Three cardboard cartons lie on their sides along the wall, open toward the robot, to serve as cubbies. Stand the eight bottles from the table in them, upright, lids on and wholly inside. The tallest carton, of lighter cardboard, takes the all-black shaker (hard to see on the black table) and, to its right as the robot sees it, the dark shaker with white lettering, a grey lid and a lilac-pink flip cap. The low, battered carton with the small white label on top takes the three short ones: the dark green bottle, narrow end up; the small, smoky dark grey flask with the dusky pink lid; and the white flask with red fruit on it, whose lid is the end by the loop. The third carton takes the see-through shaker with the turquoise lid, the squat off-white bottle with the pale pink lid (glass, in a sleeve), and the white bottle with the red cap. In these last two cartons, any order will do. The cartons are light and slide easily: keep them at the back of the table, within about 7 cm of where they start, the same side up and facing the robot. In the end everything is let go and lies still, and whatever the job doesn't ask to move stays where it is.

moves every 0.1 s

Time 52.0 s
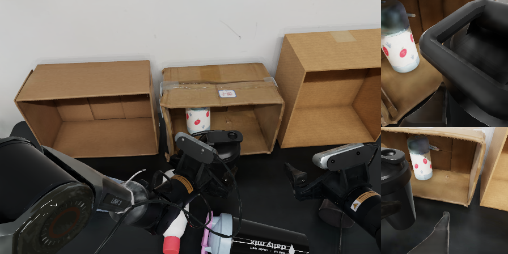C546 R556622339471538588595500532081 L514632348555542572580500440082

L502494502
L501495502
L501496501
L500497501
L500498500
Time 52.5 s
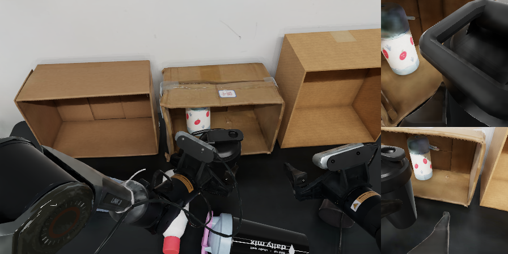C546 R556622339471538588595500532081 L515631348555541573580500439082

L500498500
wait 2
L500499500500500500517
L500499500500500500517
L500499500500500500513
L499503499
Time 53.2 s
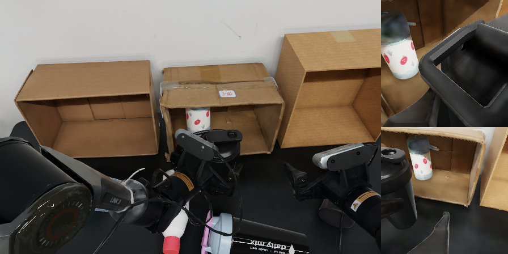C546 R556622339471538588595500532081 L515630349556539573580500439098

L498505498
L498505498
R497500499500499500500 L498505498
R495501499500497500500 L499505498
R491501498500494500500 L491504489499499500500
R487502498500491500500 L484502479
R485502498500490500500 L476498471498498498500
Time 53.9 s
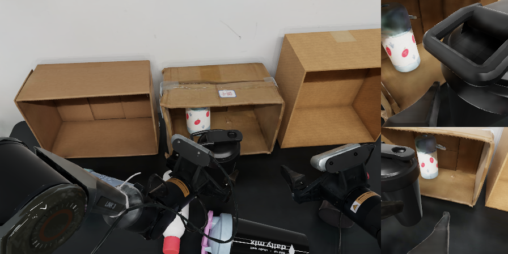C546 R554622339466538586593500536081 L513631346555541573580500440098

R484502499501489500500 L473493468498497496500
R486501500501491500500 L478491475499496496500
R485501501502490501500 L477489481495494495500
R483500501502489501500 L474488484491491494500
R481500500502487501500 L470490488486488493500
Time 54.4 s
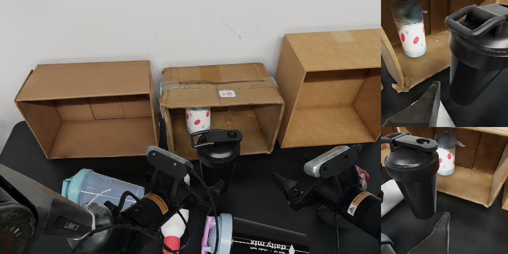C546 R548624337454539579586499551081 L503626335553542573583491445098

R480500500503486501500 L468495491482485493500
R479500500503486502500 L468499495480484493500
R479500500503486502500 L469501497479483493500
R479500500503486502500 L471503499479483493500
R480500500503487502500 L472503500479483493500
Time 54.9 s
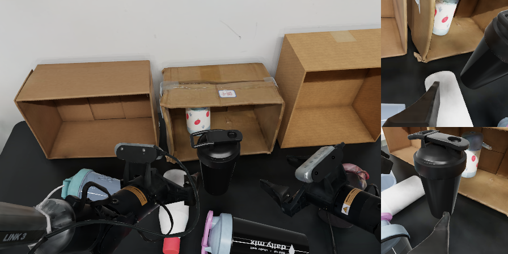C546 R542625336440538571576499565081 L492624334543555572590473467098

R480500499502487502500 L475500503481483493500
R480500499502487502500 L477498504482483493500
R480501500502487503500 L478498503482483493500
R479503501503488503500 L478498502482482493500
R479503503504490504500 L478499502482482494500
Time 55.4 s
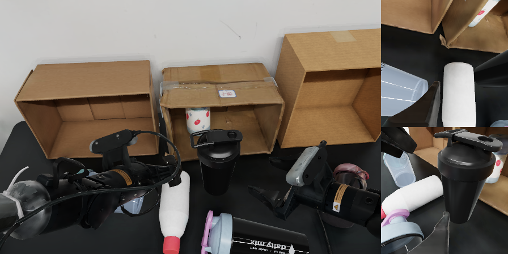C546 R534627334427535559563500578081 L481623335531570564591459501098

R478504504504492504500 L479499502482482494500
R484501503504495504500 L480499501482481494500
R489499502503497502500 L481498500482481494500
R494497501503498501500 L481498500483481496500
R496497502 L481498500483482497500
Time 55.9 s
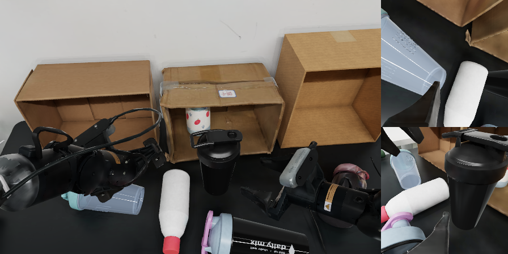C546 R530628335424532556559501580081 L472622336521582553583456535098

R496498502 L482499500483481497500
R496497502 L482501499483481497500
R496498501 L482503498483481497500
R497499500 L482504497482481497500
L482504497482480497500
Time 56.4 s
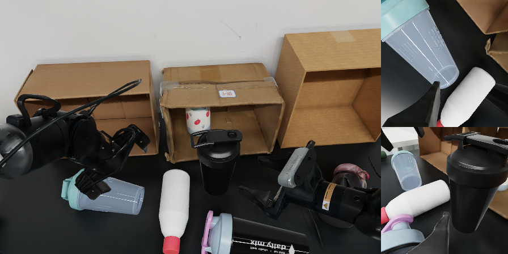C546 R529628335423531556558499581081 L465620337512591539568463564098

L483504497482480497500
L484504497481480497500
L485505497481480497500
L486505497481480497500
L486506497482480497500
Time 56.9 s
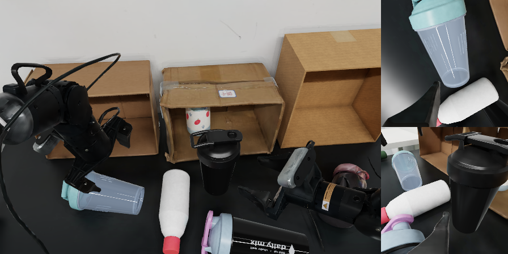C546 R529628335423531555558499581081 L457620337507598521545478587098

L487506496482480497500
L488507496483481497500
L492506496487486498500
L496509495490491498500
L499510496493494498500
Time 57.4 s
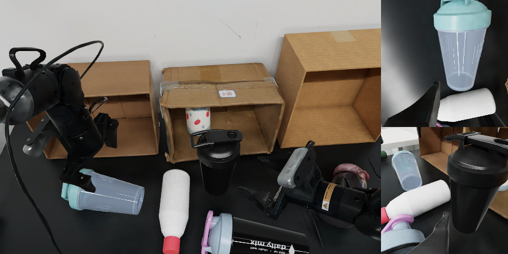C546 R529628335423531555558499581081 L453621338506599508526491596098

L500512496494495498500
L500513497494495498500
L499513497494495498500
L500510497495496499500
L501507497496497499500
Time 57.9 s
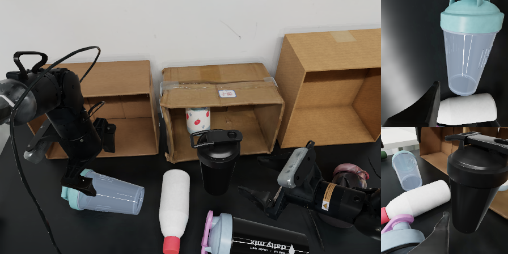C546 R529628335423531555558499581081 L452624337507600504519495598098

L502505498497499499500
L502504498
L502504497
L502504497
L502504498
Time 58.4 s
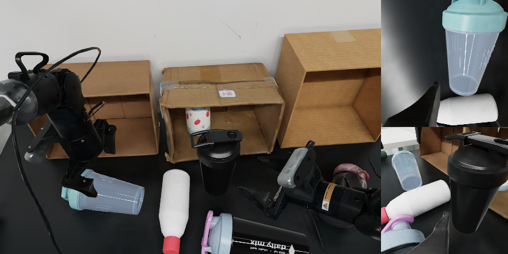C546 R529628335423531555558499581081 L452625337508600502518497598098

L501502499
hold
hold
hold
R492501507500500501517
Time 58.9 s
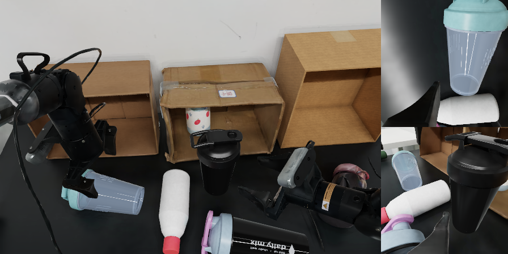C546 R529628335423531555558499581081 L452625337508600501518498598098

R484503514500500501517
R477504520501501502509
R476506521501502503500
R479507519500502503500
R484506516
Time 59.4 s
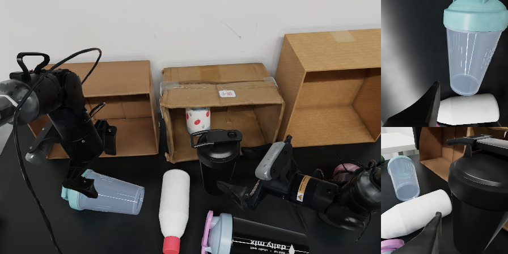C546 R519629342421526556557498582098 L452625337508600501518497598098

R487504513500502502500
R489504511
R491504509
R493503508
R494504507499501501500
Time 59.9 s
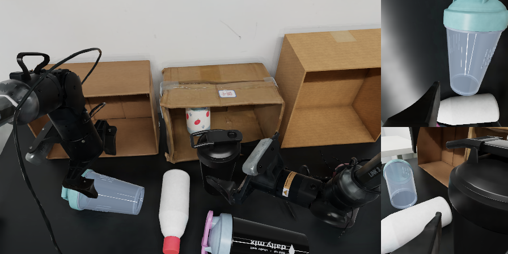C546 R514630346421524556557498582098 L452625337508600501518497598098

R495504507
R495504507
R495502507
R497502505
R500502503
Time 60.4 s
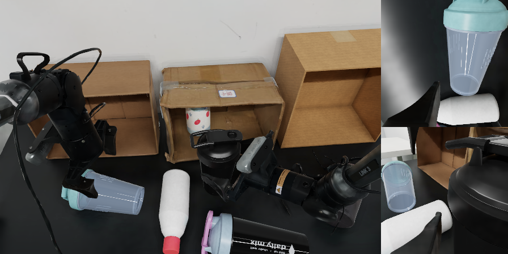C546 R512631347420523556557498582098 L452625337508600501518497598098

R501503502
R502503502
R502502502
R502502502
R501501502
hold
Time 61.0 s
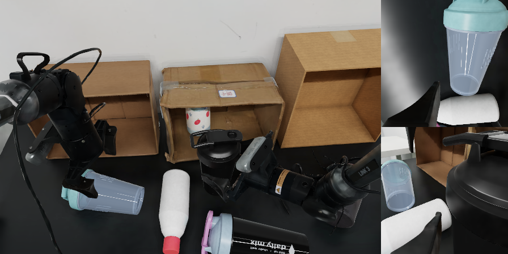C546 R512631348421524557558499581098 L452625337508600501518497598098

hold
hold
hold
R500499500501500501467
R500499500501500501467
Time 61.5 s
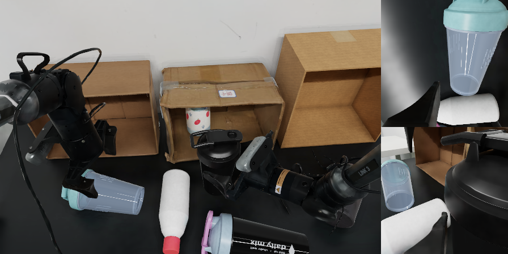C546 R512632348421525557558499581085 L452625337508600501518497598098

R500499500501500500480
R500499500500500500483
R500499499500500501483
R500499499500500501483
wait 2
R501489500
R503479500500501500490
R512473502500503500490
R521471504500505499490
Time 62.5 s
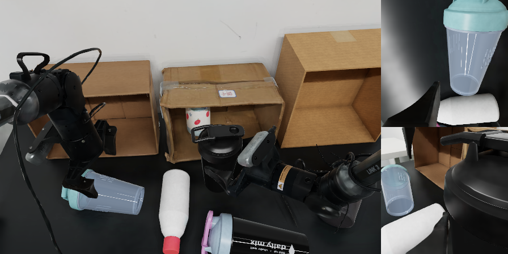C546 R514627348423524558560500580082 L452625337508600501518497598098

R532479505500507500490
R542487507500509500490
R542492507500508500490
R543492507501508500490
R543490506503508501490
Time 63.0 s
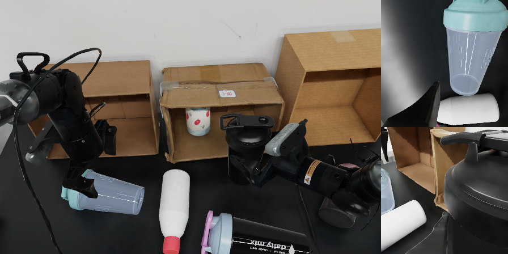C546 R528624351430526566569501573082 L452625337508600501518497598098

R544490506503509501490
R544491506503509501490
R544492506503509500490
R544492506504509500490
R545492507504509500490
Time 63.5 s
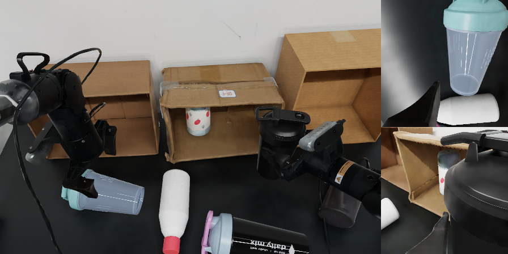C546 R546623354440525576579502562082 L452625337508600501518497598098

R544493508504509500490
R541494508503508500490
R529494505503505500490
R523497505502504499490
R519498506502503499490
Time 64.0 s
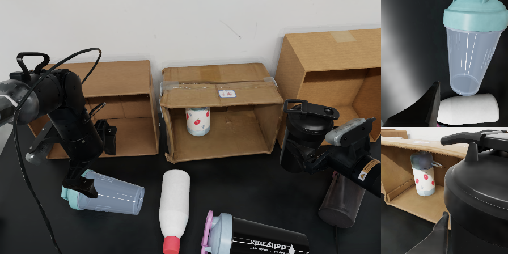C546 R561623358450524583586501551082 L452625337508600501518497598098

R519499507502503499490
R517499507502503499490
R514498507502502500490
R511497507502502500490
R510497506
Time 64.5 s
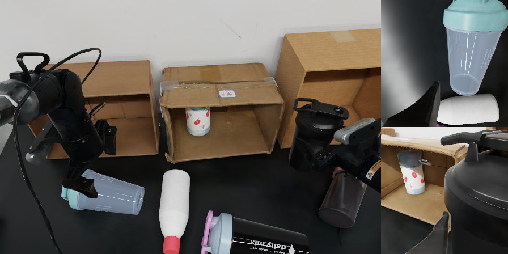C546 R567624360454524585588501547082 L452625337508600501518497598098

R510497506502501500490
R510497506502502499490
R509496506
R506496504
R505497503
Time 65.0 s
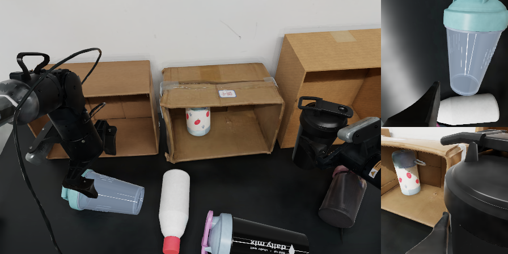C546 R570624361455524586589500546082 L452625337508600501518497598098

R503497502
R503497502
R503497502
R502497502
R502497502
R500498501
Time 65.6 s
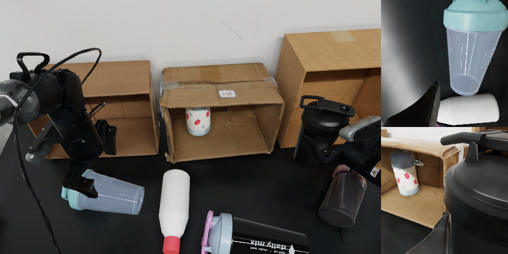C546 R571624362456523587589500545082 L452625337508600501518497598098

hold
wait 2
R506500505501504501490
R512501510501507501490
R517503519500511501490
R520504527500513501490
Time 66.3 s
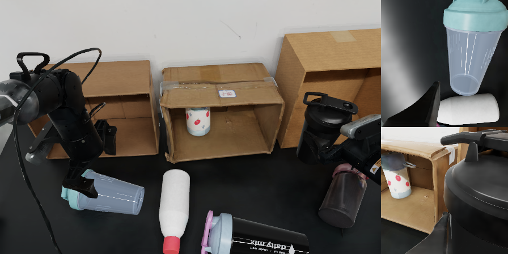C546 R573624364460522589591499541082 L452625337508600501518497598098

R517503536499511501490 L500505500
R511503541498508501490 L500511501
R505503529498504501490 L500510501
R501503529498503502490 L500516500
R499503533498502502490 L500520500
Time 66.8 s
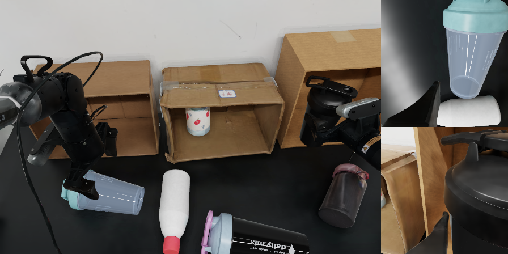C546 R578624380469521593595498532082 L452628337508600501518498598098

R499502532498502502490 L500520500
R497503534497501502490 L500525500
R495504534497500502490 L500526500
R493505531497500501490 L500526500
R492506525497499500490 L499526499
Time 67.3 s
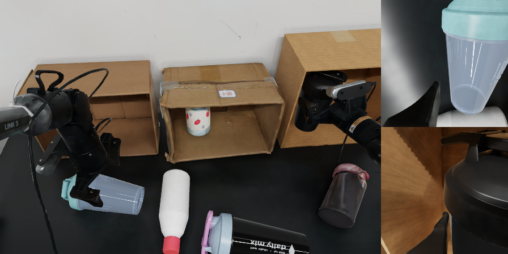C546 R578625394470522593595499531082 L452637337508600500519498598098

R491506519497499500490 L499524499
R492506515 L500522499
R494504511 L500517499
R495506507 L500515499
R496507504 L500513498
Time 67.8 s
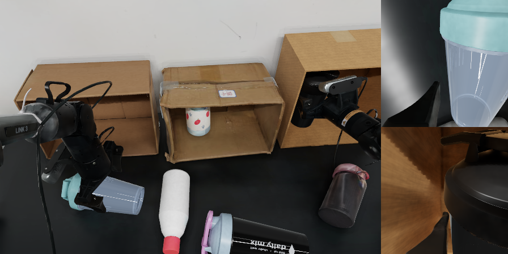C546 R577627399470523592595498532082 L452643337508600501519498598098

R496508502 L500513498
R496508502 L500513498
R496506502 L500513498
R496505502 L500513497
R496502502 L500510497
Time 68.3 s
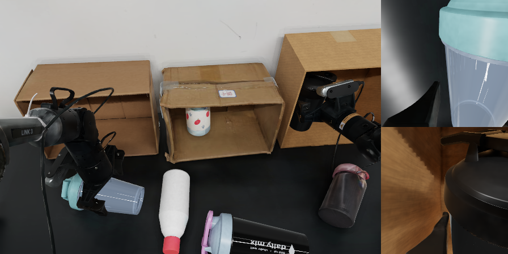C546 R577630399469525592595499532082 L452647337508600501519498598098

R496499502 L500507497
R496498502 L500504498
R496498501 L500504498
R496498501 L500504497
R496498501 L500503498
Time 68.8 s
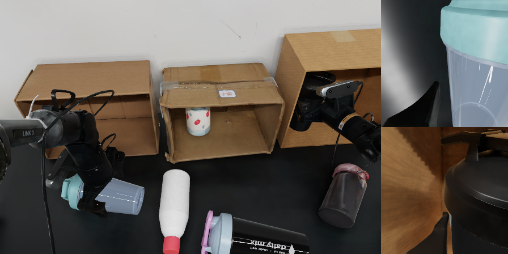C546 R576630399469525592595499532082 L452648337508600501519498598098

R497498501 L500502499
R499498501
hold
hold
hold
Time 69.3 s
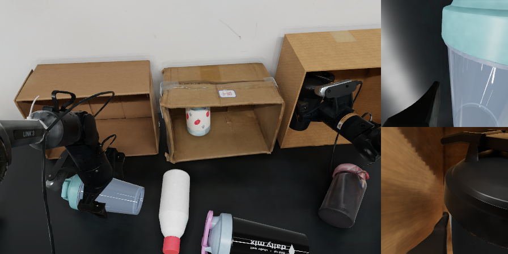C546 R576630400469524592595500532082 L452648337508600500519498598098

R500500500500500500517 L500500499500500500463
R500500500500499500517 L500500500500500500463
R500500500500499500513 L500500500500500500476
R500503499 L500500500500500500484
R500505498 L500500500500500500484
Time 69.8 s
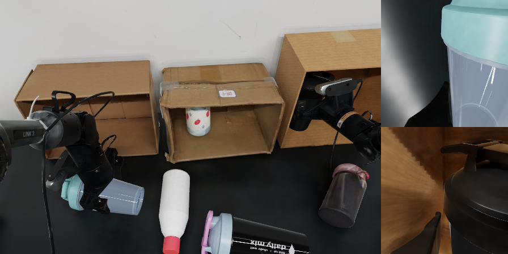C546 R576629400469522592595500532098 L452648337508600501519498598077

R500505498 L500500500500500500484
R500505498
R504504486
R509504475
R512502463499500498500 L500492500
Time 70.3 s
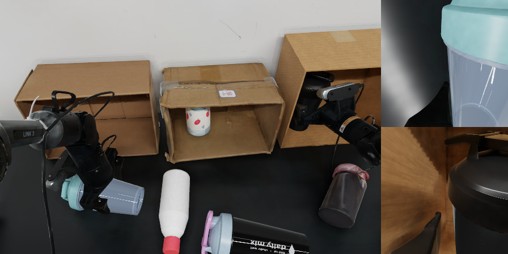C546 R576630395468525592594501533098 L452648337508600501519498598077

R514498458 L499485500
R513496457501499497500 L499479501
R507495456500498495500 L498470504503502501490
R501495455499497494500 L496463508506504501490
R498495468499498495500 L496469509506504501490
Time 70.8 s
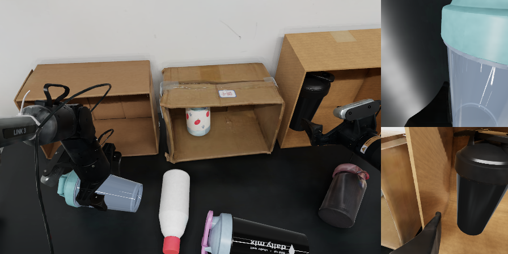C546 R579629378467527590594497535098 L452642336508600501520497598077

R490496471496497491500 L492477512509507502490
R484497469494496488500 L489483515512509503490
R484500471493496487500 L490486515512509504490
R478503469491495486500 L488488517514511504490
R477504467489496484500 L487488518515512504490
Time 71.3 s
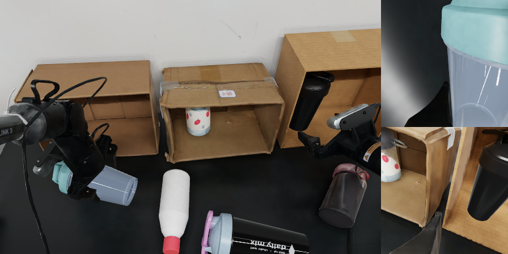C546 R572626367466539586590486541098 L449639340507599511530487594077

R480504471490497486500 L489489516514511504490
R480504470489496486500 L488487517515512504490
R478504468488495485500 L487486517516513505490
R482504471490496487500 L488486516515511505490
R480505469489495486500 L487485516516511505490
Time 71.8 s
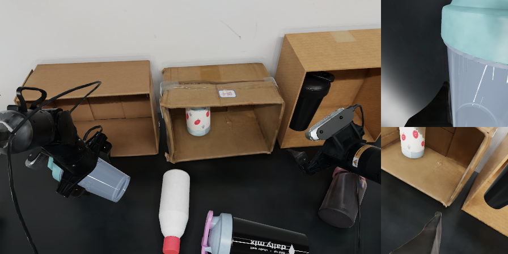C546 R564625356469554578583476550098 L445638343505597525543476587077

R479505467488495485500 L485485516518512506490
R483505471489496487500 L487485514516510505490
R482505469488494486500 L486485514517510506490
R480505466487493485500 L486484512519510506490
R485505472489494488500 L488485511517508505490
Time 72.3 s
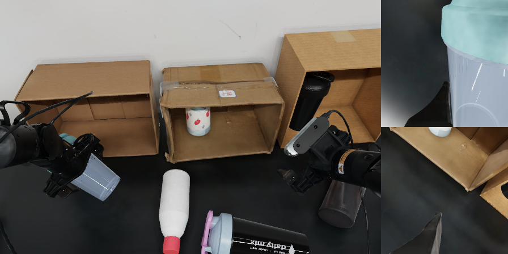C546 R555626345474569567573469561098 L439636345504592540557465574077

R483502472488493487500 L488484509518507507490
R480500471487492487500 L488483507520506509490
R477498466485489485500 L488481504523506512490
R477498463483487485500 L489480503523505514490
R479498463482487486500 L490478504522504517490
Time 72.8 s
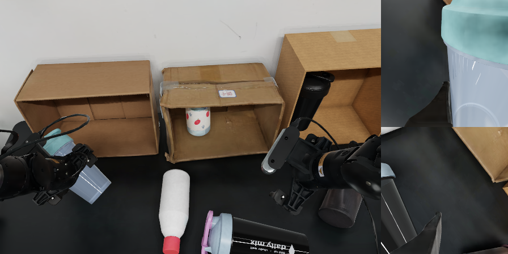C546 R546625331481585548555469577098 L435635344497580560569458559077

R479498464481486486500 L489478505521502520490
R480498464481486487500 L488478507519501521490
R480498465481486487500 L486479509518500522490
R481501464480486486500 L484480510517499523490
R482502464480485486500 L482484510515498524490
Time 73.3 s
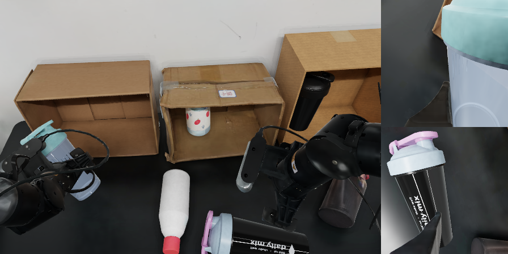C546 R537622319490596525534480592098 L430631344479563575580468550077

R484503465480486487500 L481488510513498523490
R486504468482487488500 L482489510512499521490
R489504473485490491500 L486490510510499517490
R494507480489493493500 L489491512508500514490
R497508485492495496500 L492492514507501511490
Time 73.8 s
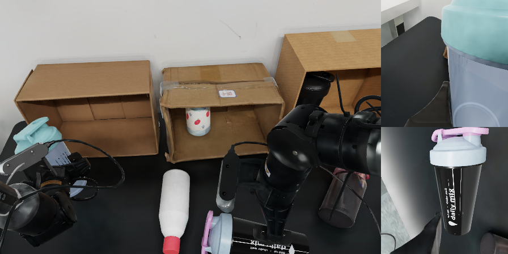C546 R532622310500600507519493598098 L424631346464550579586484549077

R498509489494496497500 L493493515507501509490
R498508491495497497500 L494491517507501508490
R498508491496497497500 L495489518508501507490
R498508491496497498500 L495488517507501507490
R499508492496497498500 L496488517507501507490
